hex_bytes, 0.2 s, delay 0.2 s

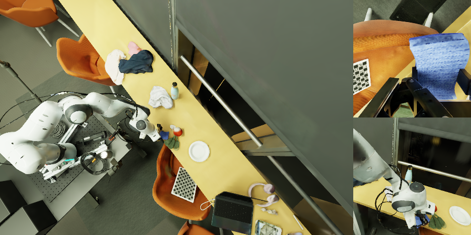R -136 1329 167, 30 95 -6, 20 0 98, 58. Camera 1352, -1 97 23, 100 1 0

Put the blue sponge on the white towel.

84E96477D7CE804761CD2
